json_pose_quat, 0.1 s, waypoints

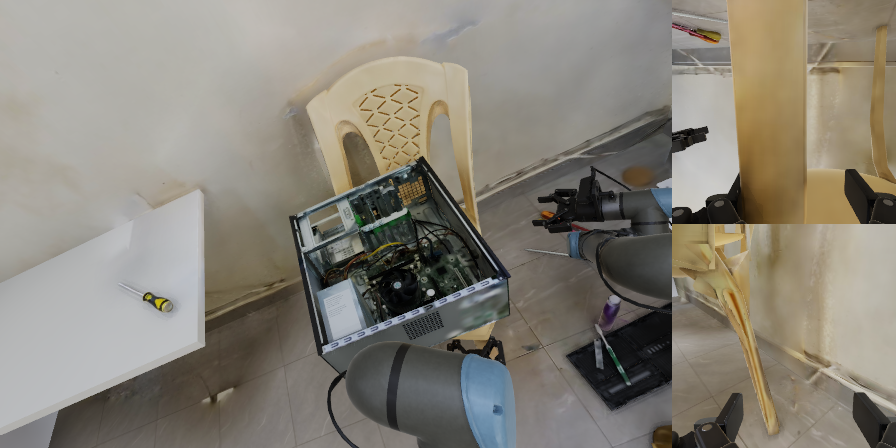R 760 -318 338, 48 83 -28, 87 -50 0, 88. L 452 -39 291, 98 -18 -8, 17 98 -9, 77. Camera -2 -10 1349, 66 24 -71, -5 -93 -35
{"right": {"position": [0.760, -0.318, 0.338], "rotation": [0.299, -0.692, -0.401, -0.520], "gripper": 0.088}, "left": {"position": [0.452, -0.039, 0.291], "rotation": [0.672, 0.032, 0.734, -0.090], "gripper": 0.077}}

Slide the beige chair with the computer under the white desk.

{"right": {"rotation": [0.300, -0.691, -0.401, -0.522]}, "left": {"position": [0.452, -0.031, 0.294], "rotation": [0.672, 0.033, 0.734, -0.091], "gripper": 0.076}}
